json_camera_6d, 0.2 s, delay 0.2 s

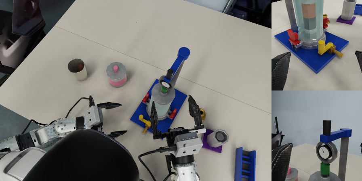R 86 29 466, -16 -98 9, 99 -16 6, 83. L -47 88 632, 96 -13 24, 22 89 -39, 83. Camera 697, 0 -40 -92
{"right": {"position": [0.086, 0.029, 0.466], "rotation": [0.040, -0.095, -0.995, 0.986, -0.159, 0.055], "gripper": 0.083}, "left": {"position": [-0.047, 0.088, 0.632], "rotation": [0.166, -0.433, -0.886, 0.222, 0.892, -0.394], "gripper": 0.083}}

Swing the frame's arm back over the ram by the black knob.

{"right": {"position": [0.090, 0.028, 0.466], "rotation": [0.044, -0.096, -0.994, 0.989, -0.137, 0.057], "gripper": 0.083}, "left": {"position": [-0.048, 0.088, 0.632], "rotation": [0.169, -0.433, -0.886, 0.220, 0.892, -0.394], "gripper": 0.083}}
